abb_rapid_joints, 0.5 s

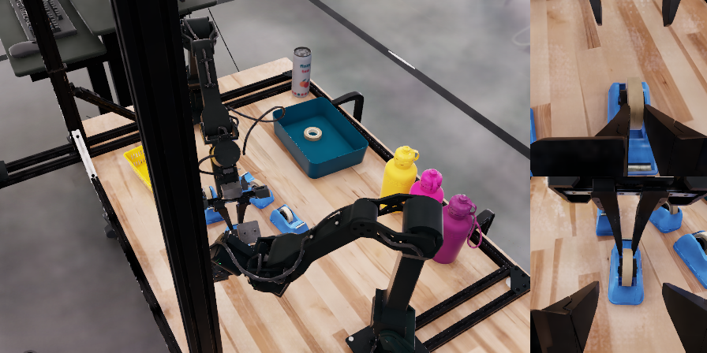R joints 48 90 39 -5 45 45, -155 -145 98, 19 79 -58, 97 -23 0, 51. L joints -15 121 75 2 -1 1, -136 -65 65, -17 -69 -70, -97 25 -1, 12. Camera -449 -754 981, 35 62 -70, 87 -49 0
T_ROB_R: MoveAbsJ [47.7,89.7,39.0,-4.7,45.0,45.4], vmax, fine, tool0;
T_ROB_R: g_MoveTo 51.0;
T_ROB_L: MoveAbsJ [-14.6,121.0,75.4,1.6,-0.8,1.0], vmax, fine, tool0;
T_ROB_L: g_MoveTo 12.0;

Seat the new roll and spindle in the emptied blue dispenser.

T_ROB_R: g_MoveTo 52.4;
T_ROB_L: MoveAbsJ [-14.5,122.0,74.6,3.4,-0.8,1.0], vmax, fine, tool0;
T_ROB_L: g_MoveTo 0.0;
